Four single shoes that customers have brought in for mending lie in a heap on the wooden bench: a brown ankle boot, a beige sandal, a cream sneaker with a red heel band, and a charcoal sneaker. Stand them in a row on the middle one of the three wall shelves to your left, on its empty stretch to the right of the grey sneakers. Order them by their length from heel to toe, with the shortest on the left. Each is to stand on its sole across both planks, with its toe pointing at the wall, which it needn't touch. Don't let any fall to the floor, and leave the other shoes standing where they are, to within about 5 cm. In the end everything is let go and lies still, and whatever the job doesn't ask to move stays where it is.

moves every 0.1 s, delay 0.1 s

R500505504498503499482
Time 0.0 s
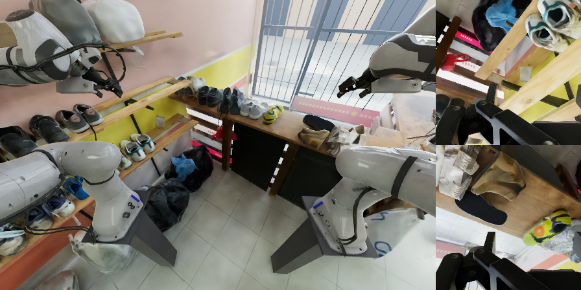C544 R639581407503589546400500506088e617536259 L372582419502589546400500504089e382536270

R500510509496506497482
R500521519491512494485
R502530528487517491495
R505539539482523488500
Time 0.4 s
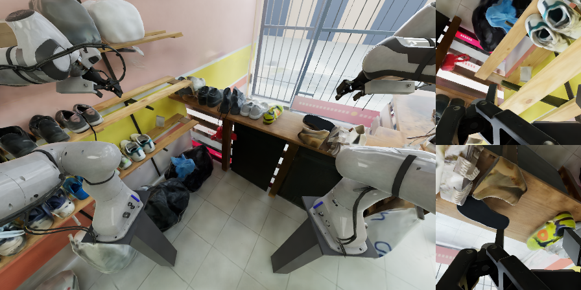C544 R638585408506590542401502512070e615532264 L372582419502589546400500504089e382536270

R507544547479527486500
R507546554477528485500
R506548559477529486500
R505549560476530487500
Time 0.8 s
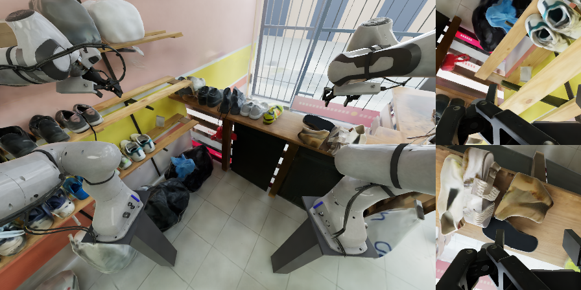C544 R638600419530594517410522538070e609517291 L372582419502589546400500504089e382536270

R503549560476530488500
R502549561476530488500
R501549562476531488500
R502556564477531488500
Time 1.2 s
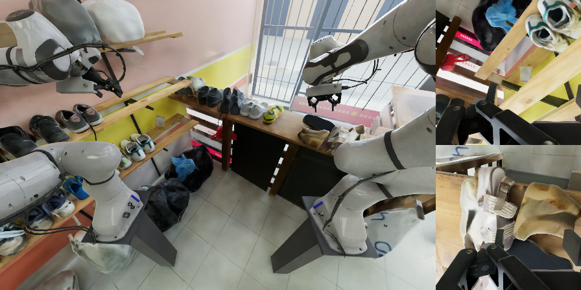C544 R639613429542590488426542552070e613511326 L372582419502589546400500504089e382536270

R502563566478530489500
R502573564482525491500
R502581561484521492500
R503577552489515493500
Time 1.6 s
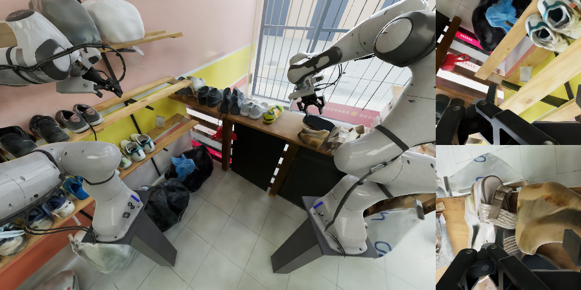C544 R639631444544580460446559559070e627523365 L372582419502589546400500504089e382536270

R503568546493510494500
R503548536496506495500
R503531529498503496500
R503512520499502497500
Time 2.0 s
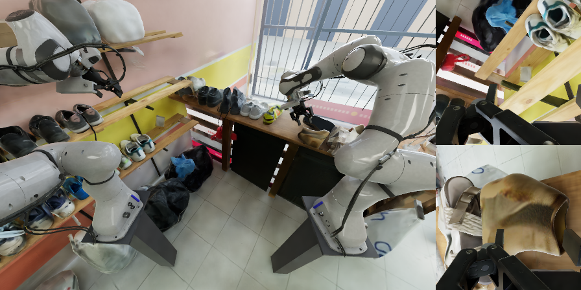C544 R639654455541576449453565559070e630544386 L372582419502589546400500504089e382536270

R503500514500501497500
R504493509500501497500
R504491507500500496500
R503492505499500496500
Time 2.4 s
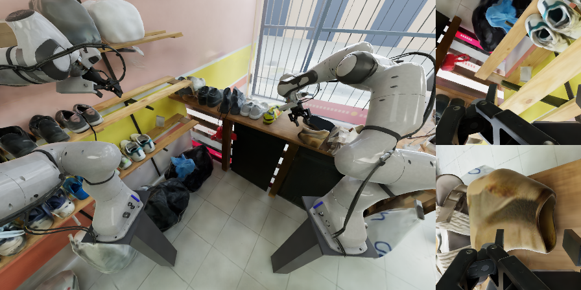C544 R639657458541576449454565560070e630549390 L372582419502589546400500504089e382536270

R503494504499500497500
R502496504
R502498503
R502500501
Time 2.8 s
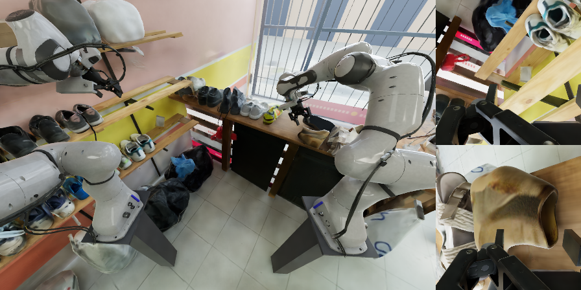C544 R640656459542575448455567560070e629549390 L372582419502589546400500504089e382536270

hold
hold
hold
hold
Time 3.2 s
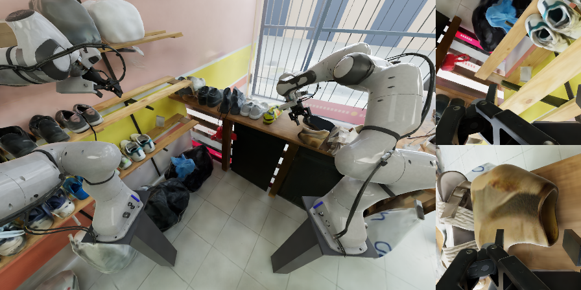C544 R640656459543574448456567560070e629550390 L372582419502589546400500504089e382536270

hold
R503506496500500499500
R506513492499500498500
R509520487
R511525484
R511525483
R511523484
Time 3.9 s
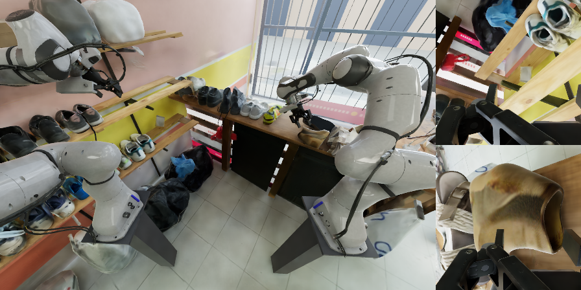C544 R643660456544572446458569558070e629552391 L372582419502589546400500504089e382536270

R510520484
R510518485
R508507486502499501493
R507497487502499501493
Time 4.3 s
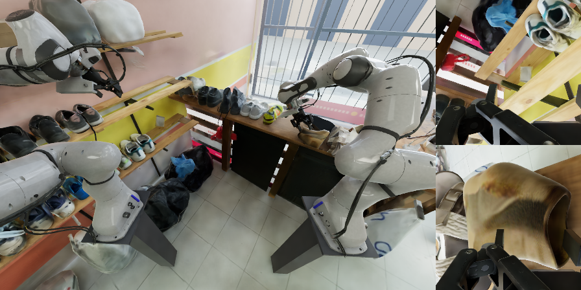C544 R646666453544571446458570558070e631552391 L372582419502589546400500504089e382536270

R508486487502499501484
R509478485503499501489
R511475482503499501482
R512475479502499501491
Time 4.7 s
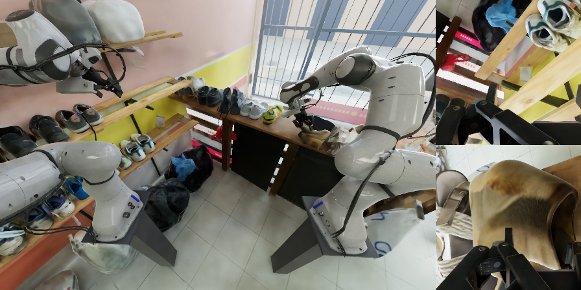C544 R648664452545571446459570558052e632549390 L372582419502589546400500504089e382536270

R510481480502499502488
R507486481501498503500
R504493484501498503500
R501497486501498503500
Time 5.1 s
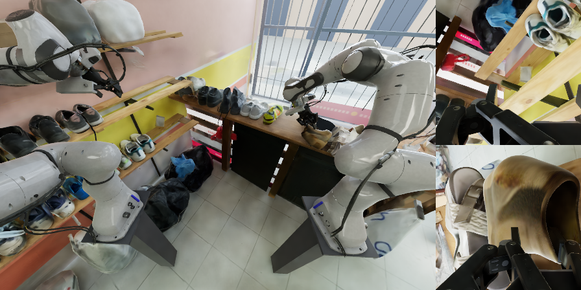C544 R651658449546571446460570559039e632544386 L372582419502589546400500504089e382536270

R500499489501498503460
R500500490501499503460
R500499491501499503464
R500500491501499503472
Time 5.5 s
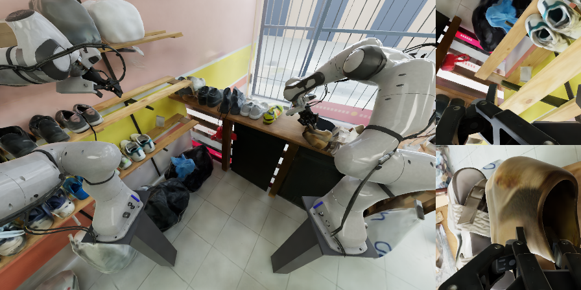C544 R652657447546571447460570559026e632542385 L372582419502589546400500504089e382536270

R498502493501499504474
R497505495501499504476
R496507496500500503477
R496507497500500503477
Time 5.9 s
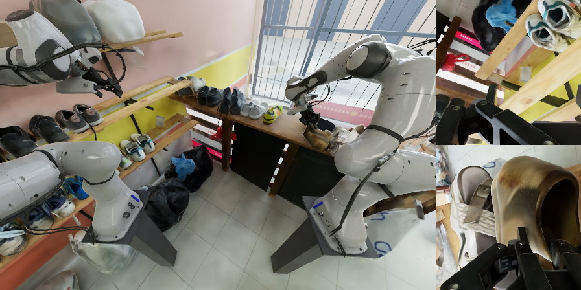C544 R652655446546572448458569559023e632540383 L372582419502589546400500504089e382536270

R496508497
R496508497
R496508498
R496508498
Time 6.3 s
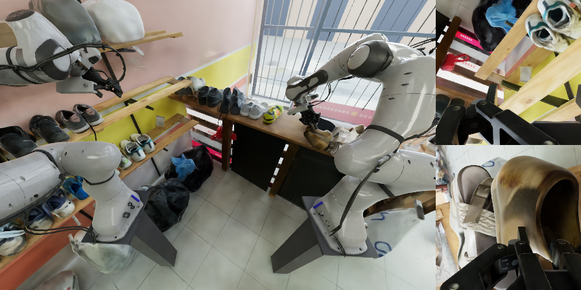C544 R652655446546573449457569559023e632539382 L372582419502589546400500504089e382536270

R496500498
R496491498
R496472498
R495454499
R494439499499502501478
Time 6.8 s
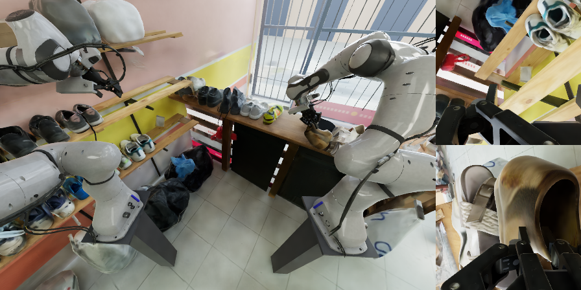C544 R653652446545573449457568559019e632537381 L372582419502589546400500504089e382536270

R492431500499502500482
R493438498498501500487
R495446497497501499487
R496463497497501499487
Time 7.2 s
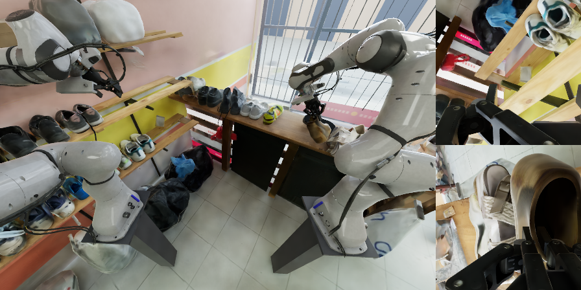C544 R652635446544575450455566560013e630531375 L372582419502589546400500504089e382536270

R496477497497502498490
R496485497496502498490
R496489497496502498490
R496489497496502499490
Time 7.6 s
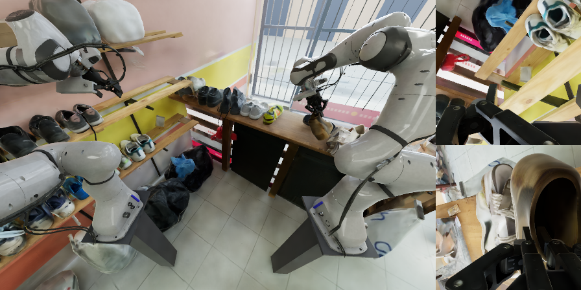C544 R652632446544575451455566561013e630529373 L372582419502589546400500504089e382536270

R496489498496502499490
R496490499497502499490
R497492501
R499496501
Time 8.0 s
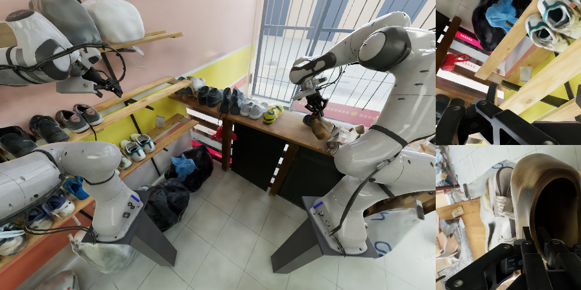C544 R651630445544574449456567560013e629529373 L372582419502589546400500504089e382536270

hold
R501502501
R501503501
R501502501
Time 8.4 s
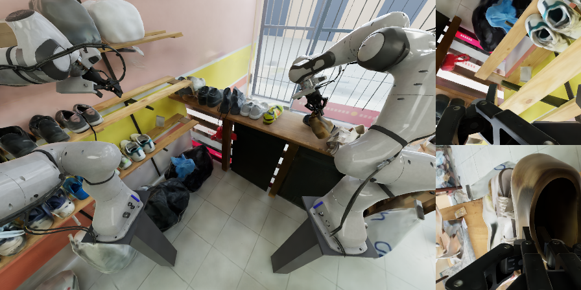C544 R651629446544573448457568559013e629530374 L372582419502589546400500504089e382536270

hold
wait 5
R500492499 L509500500501501500500
R500485499 L519501500502501500500
R493473499500499501490 L540501500505502499500
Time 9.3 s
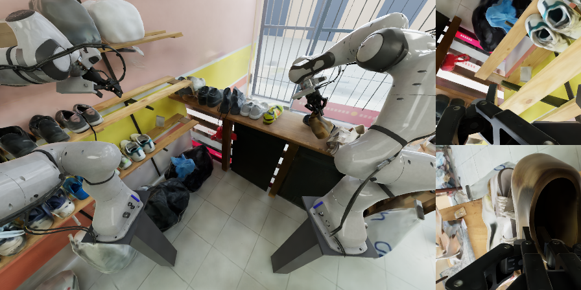C544 R651629446544573447458569559013e629530374 L373582419502589546400500505089e381537270

R487462500501498503490 L559501500508503498500
R467461501503497506490 L577501498511504498500
R450463502504496510490 L587502496513504498500
R436469502505495512490 L591502494514504497500
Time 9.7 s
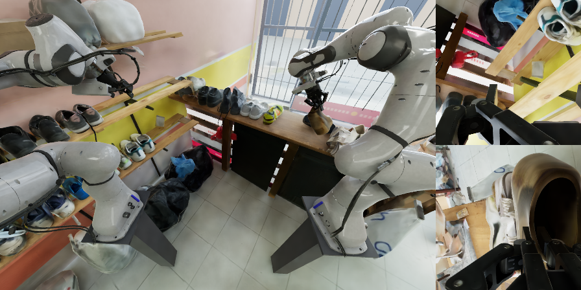C544 R644619447540576449453565560013e627527371 L393583420504586551400499510089e379538268

R431474502505494513490 L591503494514504497500
R430477502505494514490 L590503494514505496500
R431479502505494514490 L590503495514505496500
R433480503505495514490 L590503497513505496500
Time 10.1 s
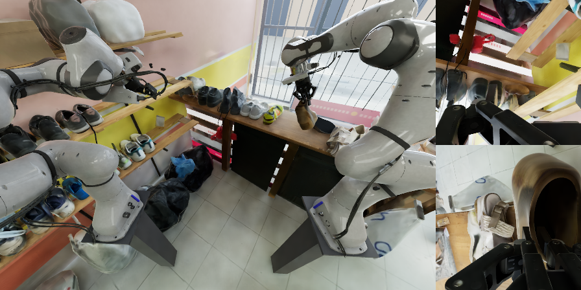C544 R623613448533583454442556560013e623524368 L417583419508579561401499515089e375540267

R433480505506495514490 L592504498512504496500
R432480506506495514490 L593505500511504497500
R432481508507495515490 L596506501510505497500
R431481509507495515490 L598504502509505496500
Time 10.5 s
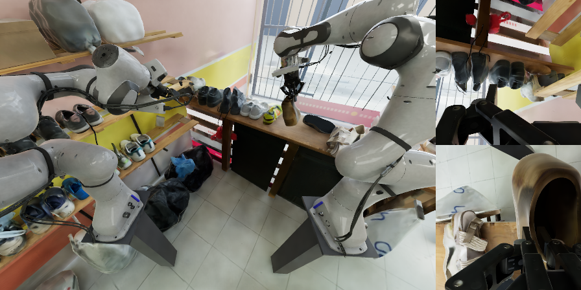C544 R601606449522589459432544559013e619523365 L443584417513569571402497520089e378537270

R431481509507495515490 L598504504509505496500
R431481509507495515490 L598503506509504496500
R430481510507495515490 L598503506509504496500
R430482511507496515490 L598502506509505496500
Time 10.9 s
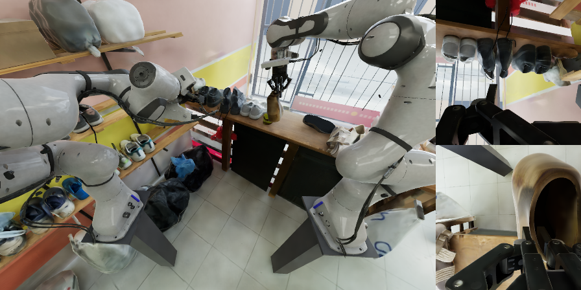C544 R579600450510593465423530556013e616522365 L471586416519560578404496526089e392532275

R429482512507496515490 L598501505510505497500
R429483513507496515490 L597501506511505497500
R429484513506497515490 L597500507511505497500
R436487513505497514490 L584506519510503497500
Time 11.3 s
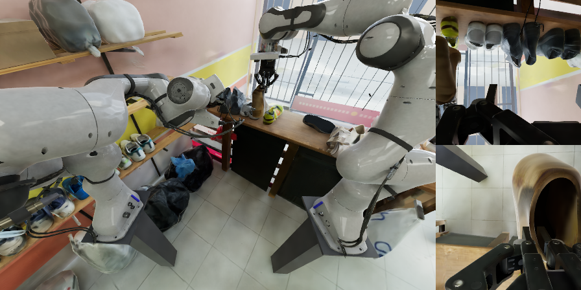C544 R558593451498596471416515553013e612523365 L499588416525552582406495532089e411534279

R442489514504498513490 L571510531509502498500
R455492514504499511490 L548511537507500498500
R464495513503500509490 L532510538505499498500
R478498511502501506490 L519504526504499498500
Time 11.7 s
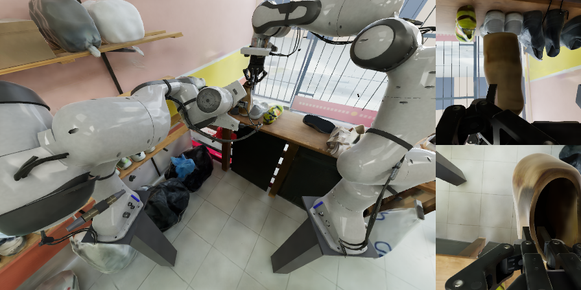C544 R540589452488596474413502549013e610525367 L518593424528547584406494535089e429539286

R487499510501502504490 L513499514503500498500
R492500509501502503490 L511497504503500498500
R494501509501503502490 L509497500
R495501507501502502490 L508497500
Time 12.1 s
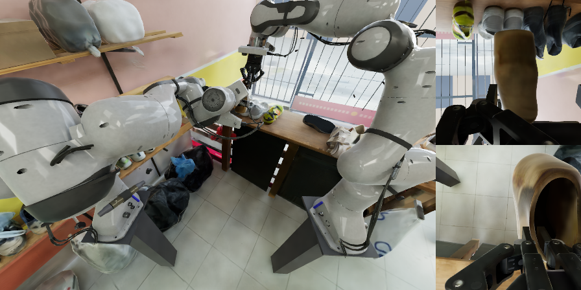C544 R538589453486596474413501549013e609526368 L520594428528546584406494535089e433540290

R495501507501502502490 L507497501
R496501506 L506497502
R497501504 L504498503
R499500502 L502499503
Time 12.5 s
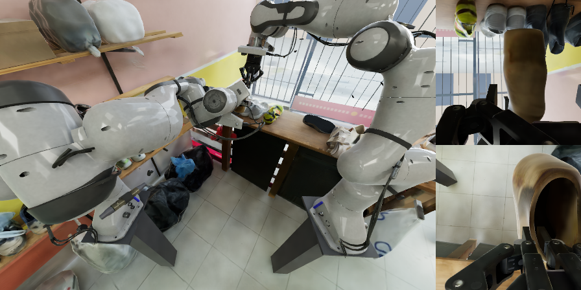C544 R537589454485596475413499549013e609526369 L521593427529545585406495535089e434541289

L500499502
hold
hold
hold
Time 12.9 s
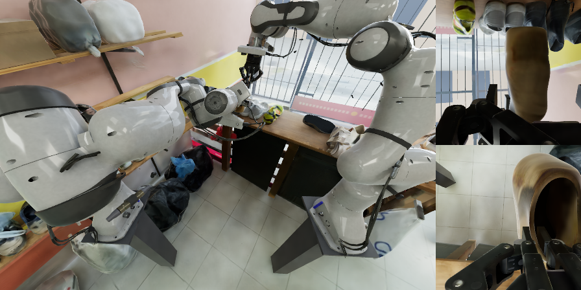C544 R537589455484596475414498550013e609526369 L521593428528544585406494534089e435543289

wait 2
L502503506500499501500
L504507512500497502500
L508514526501496503500
L511520537501496503500
L512522542501496503500
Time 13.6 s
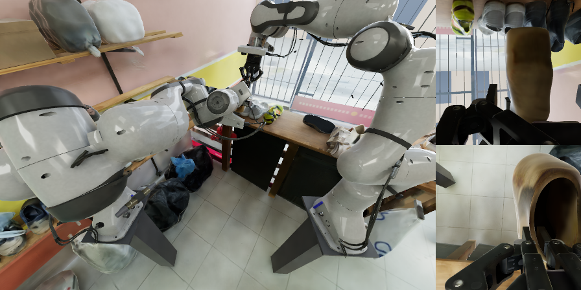C544 R537589455484596475414498550013e609526369 L523595431527544586406493533089e438544292

L513521543501497502500
L512515535
L512511526
L510505514
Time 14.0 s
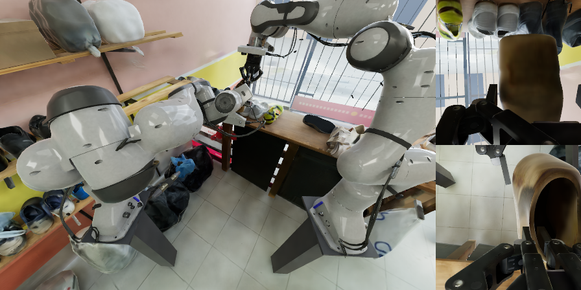C544 R537589455484596475414498550013e609526369 L525602445523544587405491530089e447548301

L508501505
L507498500501501499460
L506497498501501499460
L504497499500501499460
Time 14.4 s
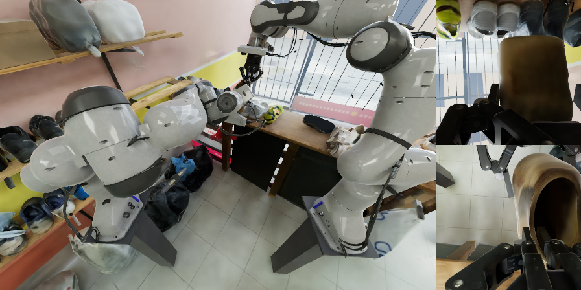C544 R537589455484596476414498550013e609526369 L526603446523544587405491530080e449549304

R501501499 L502498500500500500460
R502501498 L499498501500500500460
R501501497 L499498502500499500460
R501501497 L499498502500499500460
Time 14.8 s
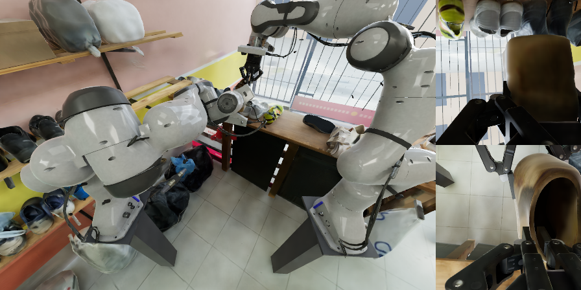C544 R537589455484596476414498551013e609526369 L527603446524543587405491531061e449550304

R501501497 L499498502500499500460
R501501497 L499499502
R501501497 L499499502
R501501497 L499499502
R501501497 L499499502
R501501497 L499499502
R501501497 L499499502
R501501497 L499499502
R501501497 L499499502
R501501497 L499498502
R501501497 L499498502
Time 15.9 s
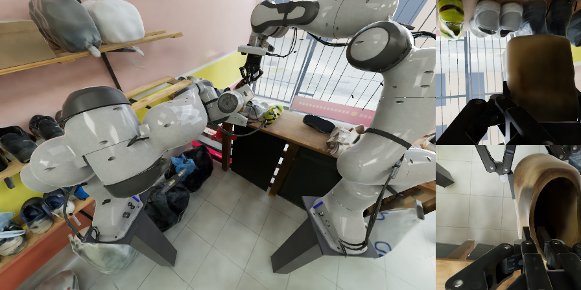C544 R537589455484596476414498551013e609526369 L527603446524544587405491531061e449550304

R501501497 L498498502
R501501497 L498498502
R501501497 L498499502
R500501498 L498499502
R500501498 L498499502
R500501498 L498499502
R500501498 L498499502
R500501498499500499523 L498498502
R501501498500500499523 L498498502
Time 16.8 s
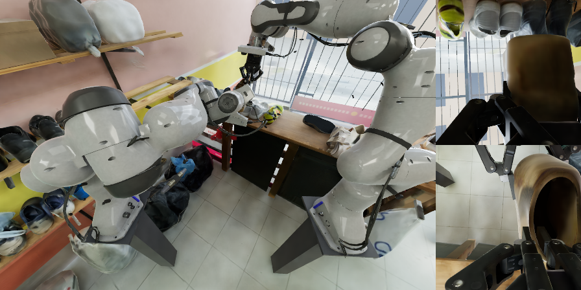C544 R537589455484596476414498551013e609526369 L527603446524544587405491530061e449550304

R501501498500500499523 L498498502
R501500500500500500514
R501499502500501500505 L501499498
R501499504 L502499496
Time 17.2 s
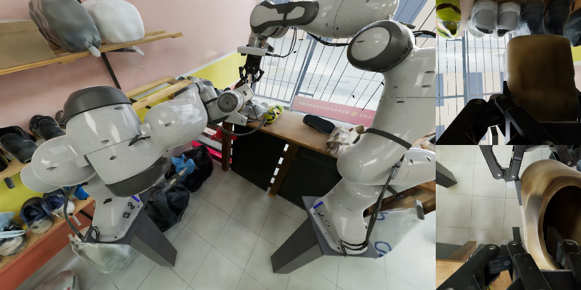C544 R537589453485596475413499550035e609526368 L526603447523544587405491529061e449550304

R501499504 L502500496
R501499505 L502500496
R501499505 L502500496
R500499505 L502500496
R500499505 L501500496
R500499504 L501500497
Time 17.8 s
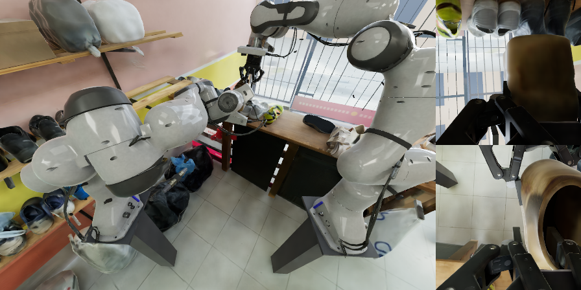C544 R537589453485596475414500550035e609526368 L527602447523543587405491530061e449550304

R500493506 L500501497
R500487507 L500501497
R502474509 L499501498
R503465511 L499502498
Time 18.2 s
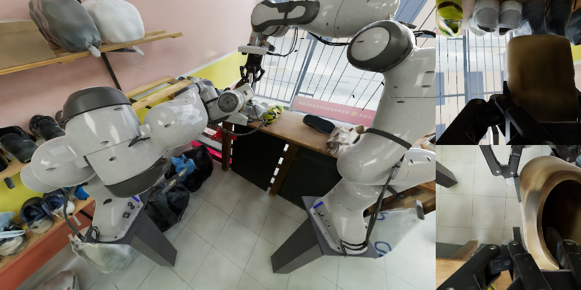C544 R538588454485596475414500551035e609526369 L527602446524543587405491530061e449550304

R505452515 L498503499
R507445519500498500500 L497504500
R523461514497493497500 L487503501500498501490
R538481510495489493500 L480502501501496500490
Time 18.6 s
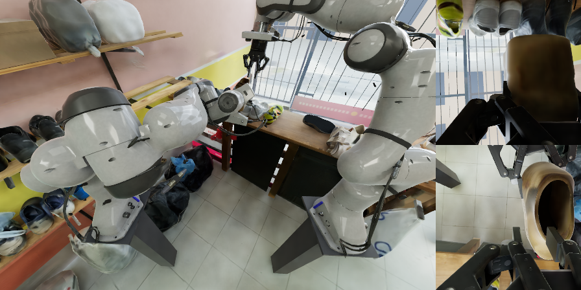C544 R542573455486596474414501550035e608528370 L527602446523543587405491530061e449550303

R548510505493485491500 L462499500502492500490
R552528501492482490500 L447497498503488500490
R553537496492481490500 L430496497504484500490
R555539492492480489500 L419496496505481499490
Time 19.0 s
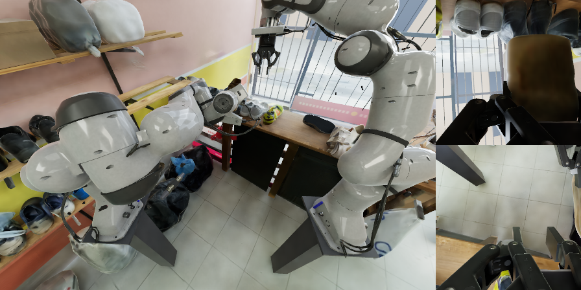C544 R557573453498594465409512538035e607532375 L515603448515543589403490521061e448551299

R559539487491479488524 L412496496506480499490
R562539483491479488524 L409496497506479500490
R563537481492479487522 L407496498507479500490
R565536479492479487513 L407496498507478500490
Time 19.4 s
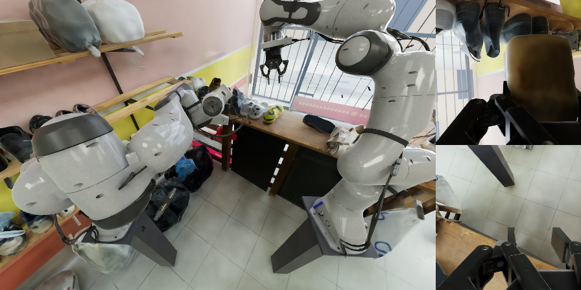C544 R573584450514589456405525520051e610531375 L489602448496540591400491500061e445556289

R565535478492478487500 L407496498507478501490
R565535478493477487500 L407496498507478501490
R564536479493477487500 L407496498507479501490
R564537480493477488500 L407497498507479502490
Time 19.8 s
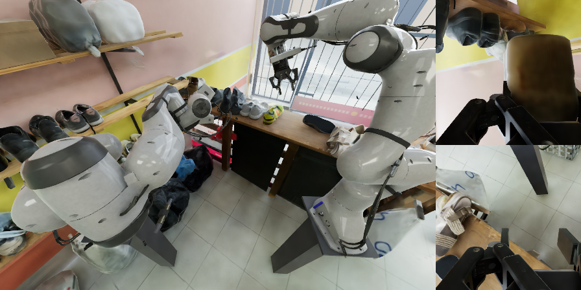C544 R591594444533580450407537500060e613528372 L461601448476536590403492477061e443563283

R564537480493477488500 L407497498506478502490
R564537481493476488500 L407498498506478502490
R564536481493476488500 L408497499506478503490
R563535482493475489500 L407498500506478503490
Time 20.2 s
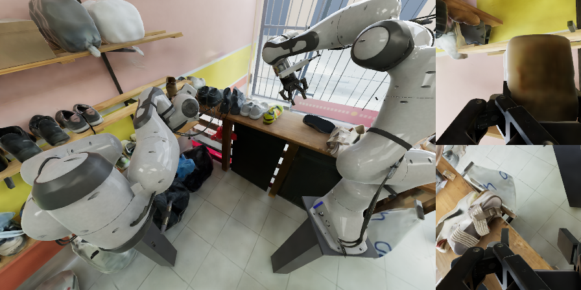C544 R610605438551570450414547479060e615524367 L433600448456532584411494456061e445569281

R562535482493475489500 L406498502506478503490
R561534482492475489500 L406498502505478503490
R560534483492475489500 L407500504504479503490
R559535484491475490500 L408501506504480503490
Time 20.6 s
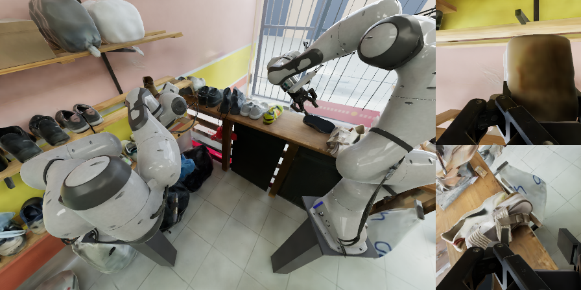C544 R629615431567558454426554460060e616522364 L404598448438528574423497436060e450574286

R556539488492476491500 L409504512503482503490
R554542492492477492500 L410506518503484503490
R547549499493479493500 L412510526502488503490
R540555506493480494500 L414514532501490503490
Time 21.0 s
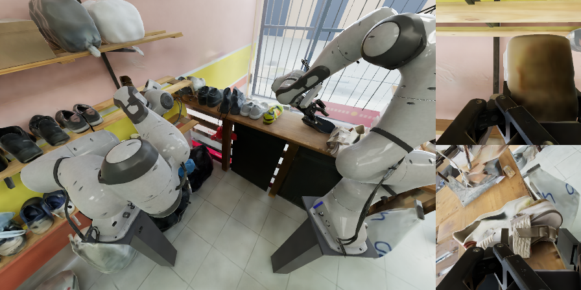C544 R647626426581545462441557443060e618521363 L376597450424525561437500422060e458576303

R529562515495483496500 L418519539500493502490
R520567522496487498500 L422523546499496500490
R511564526498490500500 L431526550
R504560529500492501500 L439527550497501497490
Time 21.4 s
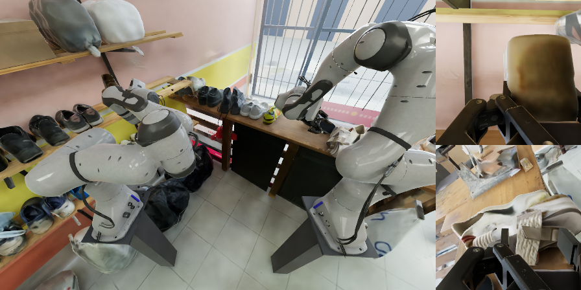C544 R659641425587538469451556433060e620526370 L350597458418519553446500416060e463576332

R499548530501494501500 L455526544497502497490
R495539529501495501500 L469523537496503497490
R493527526501495501500 L488520526496504497490
R492518523502495501500 L500517518496504497490
